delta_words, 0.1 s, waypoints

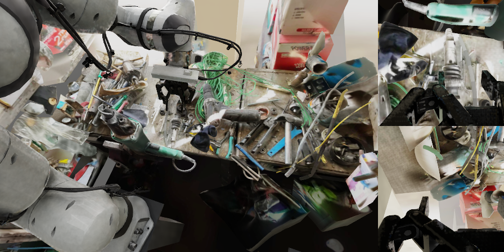R 431 307 162, 15 87 46, -94 -1 33, 88. L -143 577 396, -24 86 -45, -97 -20 13, 52. Camera 700, -13 87 48, 99 15 0

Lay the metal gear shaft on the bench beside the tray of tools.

L left 8 down 46 near 17 tipaway 0 close 1
